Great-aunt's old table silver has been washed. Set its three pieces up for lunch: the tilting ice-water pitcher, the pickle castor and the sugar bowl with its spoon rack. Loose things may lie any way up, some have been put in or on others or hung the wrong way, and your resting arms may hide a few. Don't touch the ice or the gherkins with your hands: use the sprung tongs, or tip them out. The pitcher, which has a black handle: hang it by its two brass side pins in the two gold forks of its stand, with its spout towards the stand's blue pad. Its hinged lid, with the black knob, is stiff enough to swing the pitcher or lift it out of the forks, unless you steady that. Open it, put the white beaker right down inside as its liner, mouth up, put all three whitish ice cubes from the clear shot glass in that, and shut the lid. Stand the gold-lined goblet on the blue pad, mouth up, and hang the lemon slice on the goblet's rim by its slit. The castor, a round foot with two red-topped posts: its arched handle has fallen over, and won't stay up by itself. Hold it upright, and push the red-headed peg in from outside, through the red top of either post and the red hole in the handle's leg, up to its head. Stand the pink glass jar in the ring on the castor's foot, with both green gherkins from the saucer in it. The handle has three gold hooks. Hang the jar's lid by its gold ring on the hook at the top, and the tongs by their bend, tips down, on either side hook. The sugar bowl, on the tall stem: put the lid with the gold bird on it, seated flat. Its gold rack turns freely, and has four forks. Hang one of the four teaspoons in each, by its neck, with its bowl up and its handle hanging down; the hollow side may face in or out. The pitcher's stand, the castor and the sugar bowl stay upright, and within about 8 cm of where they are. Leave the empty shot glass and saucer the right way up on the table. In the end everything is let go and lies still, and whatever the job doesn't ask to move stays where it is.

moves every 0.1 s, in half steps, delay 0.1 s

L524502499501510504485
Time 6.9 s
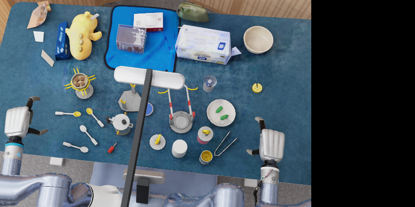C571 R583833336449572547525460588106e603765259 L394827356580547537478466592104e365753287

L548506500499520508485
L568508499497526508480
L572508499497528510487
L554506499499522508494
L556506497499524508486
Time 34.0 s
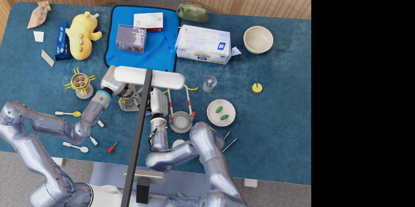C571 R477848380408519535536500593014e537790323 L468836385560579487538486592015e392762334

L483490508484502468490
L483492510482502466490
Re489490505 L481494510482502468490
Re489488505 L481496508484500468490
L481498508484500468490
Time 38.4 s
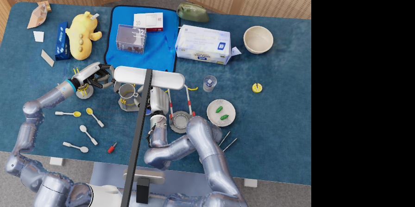C571 R478847381410529534536502593026e534782326 L457836392594485468532503595015e389802306

R494502501500500500479
R496500501500500500487
R498498500500500500491
R498498500500500500491
R498498502500500500491
R498500502
R498500500
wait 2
R500500500502500504491
R500502500503500508491 L500500500500500498490
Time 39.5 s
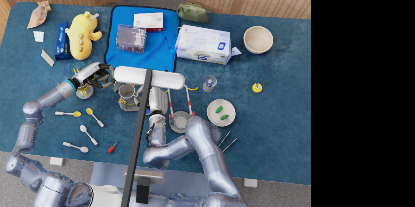C571 R478848381410529534536502593014e533782326 L456836392594485469532503595015e389801306

R502502500505500509491 L498500502
R502504500505500509491 L496500502498500498490
R502504500505500509491 L496502502
R502504500505500509491 L495502505498500498490
R502504500505500507491 L493502505
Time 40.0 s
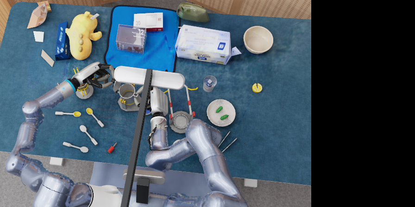C571 R478848381408520535536501593014e534786325 L456835392593482468533503594015e389801307

R504506499505498507491 L493504505500498498490
R504504499 L495504505
R504504498e494498501 L495504505
R504504498 L495504505
R504504499 L495504505
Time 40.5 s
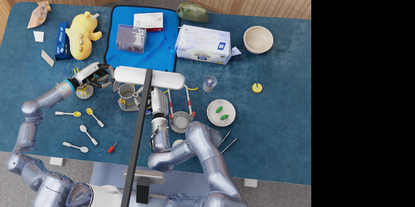C571 R477848381407515534535500594014e534787324 L456835392593481468533503594015e390802308

R504504499 L495504505
R504504499 L497504504
R504504499 L497502504
R504504499 L497502504
R502504500 L497502504
R502504500 L497502504
R504504499 L497502504
R502504500 L496502502
R502504498 L496502502
R502504498 L496502502
R502504498 L496502502
R502504500 L496502502
R502504500 L495502505501498504490
R502506498 L493504505503498506490
R502506498 L491504505503498508490
R500506498 L489504505503498510490
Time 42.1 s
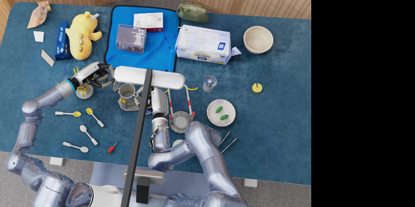C571 R478848381407515534535499594014e534787324 L456835392593483468533502594015e390801308

R500508498 L487506506503498510490
R500508498 L485506508503498510490
R502508498 L487506506503498506490
R502508498 L489504505
R502508498 L492502503500496502514
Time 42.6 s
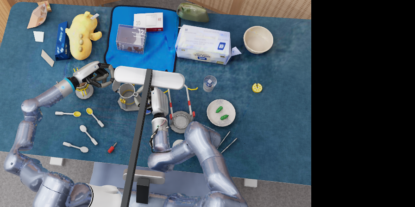C571 R477848381407514534535499594014e534787324 L455836392594489467534502594015e389800308

R502508498 L494502503500498502508
R502506498498502498514 L492500503498498500521
R502504498498502500508 L498492500500500498516
R501502496498500500521 L506488497502502498510
R498490498502498502517e495490505 L504492498
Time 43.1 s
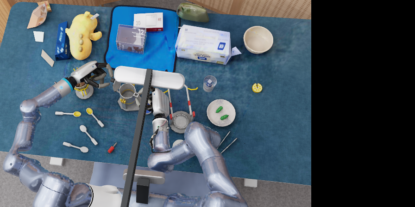C571 R479850381408516535536501593017e533788324 L453837393595490469531503595026e388800307

R498488500502498502511e493490505 L504492498
R494488503502498502505 L504492498
R494490503 L504492498
R492492501 L502494498
R492490501 L502496500
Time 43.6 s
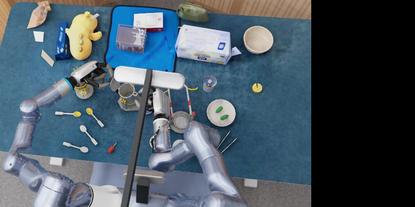C571 R479850380408516535536501593026e533786324 L453836393594490468532502595026e388800307

R492490501
R494492501
R498494502
R498496502
hold
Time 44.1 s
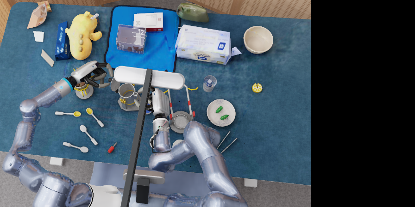C571 R479849380407515535535501594027e533786324 L453836393594490468532502595026e388800307

hold
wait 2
R521486491 L483482506
R542470483 L463464513
R563448492 L482444488501504506516
R569432501 L517434456501508510516
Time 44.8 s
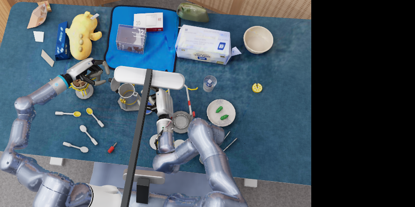C571 R483844378407515534535501594027e537782326 L450830394594490468532502595029e385797307

R559430519 L537456441503510512523
R543440525 L536480449502506512518
R534444528 L542486448499506510511
R520464518 L526490466501504508500
R520464518e530468500 L526500468501502508516
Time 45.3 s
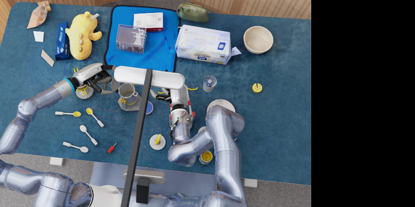C571 R495829383407515535535500594027e549767331 L460819381592497461539504592052e375787302

R525458519e538458499 L539502459499502508516
R534444528 L552504447499506510511
R520466518 L528504470501504508505
R518476512 L531516472499502506510
R515478510 L540530465495502507510
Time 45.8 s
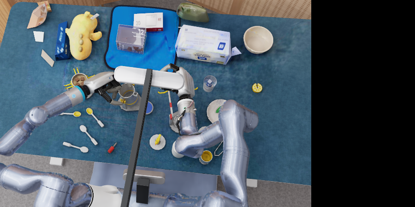C571 R500819388407515535535500594027e556757330 L469819372591502458541507591066e372778303

R518470516 L553534453495504509507
R511482511 L531522474497502506505
R504494503 L529526476497502506500
L539536473495500507500
L549542459495504507500
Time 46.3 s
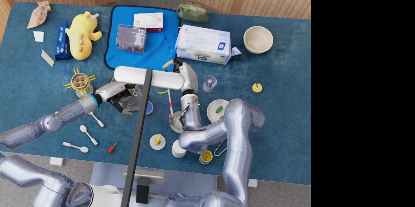C571 R502814390407515535535500594027e559752329 L479826364590505457543513590071e374770313

L529530476
L533526474497502504500
L544530464497504506500
L549528458495506507500
L547528460497506506500
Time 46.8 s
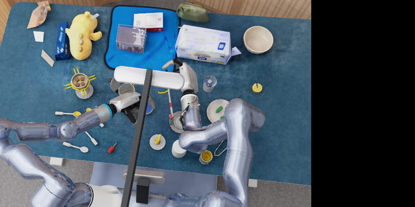C571 R502814390407515535535501594027e559752329 L489834355588509453545518588071e383767326

L551526459497508506500
L536520467497506504500
L534516469499504504500
L540520465501506506500
L547520456499508504500
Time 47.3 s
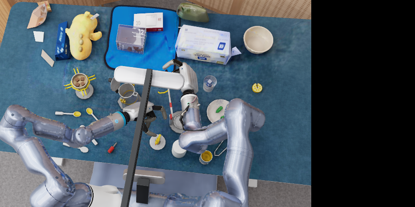C571 R502814390407515535535501594027e559752329 L500839347585512449548521585071e395768335

L540520465499506506500
L534520469499506506500
L531518472499506504500
L525520477499504504500
L524520479501504504500
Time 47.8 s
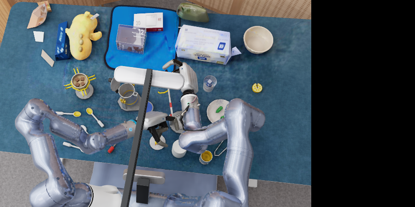C571 R502814390407515535535501594027e559752329 L510843339581515444552524582071e407771340

L513514488
L509514489
L509516491500502502500
L511512489
L507512493
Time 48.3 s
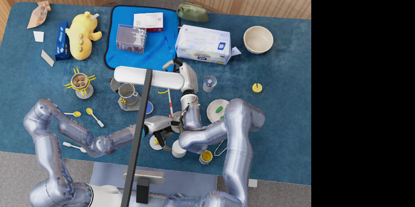C571 R502814390407515535535501594027e559752329 L514846336580516442554525581071e412774341

L507512493500502502500
L505514493
L503508496
L501510494
L503512496500502502500
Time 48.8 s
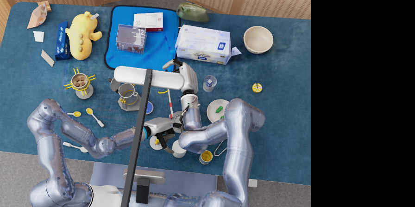C571 R502814390407515535535501594027e559752329 L515848334579516441554525580071e414776341

L503514496
L501510496
L499506496
hold
hold
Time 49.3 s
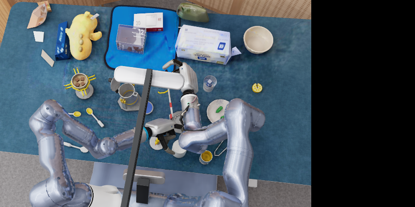C571 R502814390407515535535501594027e559752329 L516850334579517440555526580071e415777341

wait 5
L502510500
L504520498
L501522496
L500518498
L500516500
L500514498
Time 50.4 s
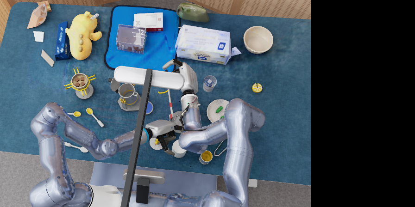C571 R502814390407515535535501594027e559752329 L516854334579517441555526580071e416780340

L501512496
L500512498
L500512498
L500512500
L502506500500500500483
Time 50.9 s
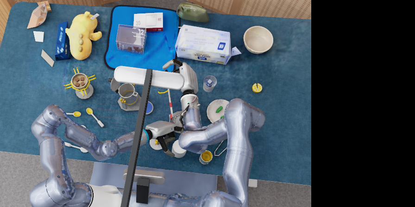C571 R502814390407515535535501594027e559752329 L516858334578517441555526580072e416783339

L502502498500500500483
L502500498500500500460
L500498498498500500460
L500498500498500500460
L500500500500500500460
